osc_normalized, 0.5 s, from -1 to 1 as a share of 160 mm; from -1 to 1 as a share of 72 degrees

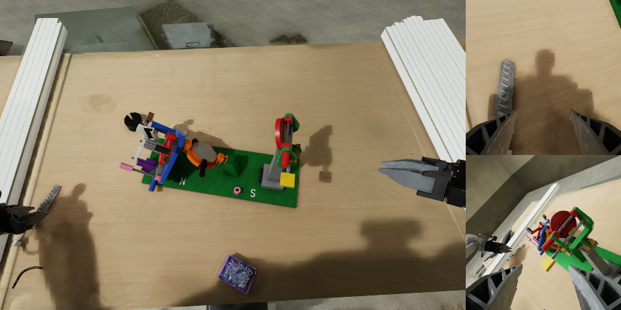R 278 -246 341, 47 81 -35, 53 -58 -62, 42. L 316 489 70, 43 -32 -84, -35 -92 17, 49. Camera 101 15 757, 46 -2 -89, -5 -100 0

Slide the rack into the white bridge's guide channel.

[0.000, 0.000, 0.000, 0.000, 0.000, 0.000, 0.00, -0.038, 0.235, 0.030, 0.131, 0.014, -0.012, -0.20]
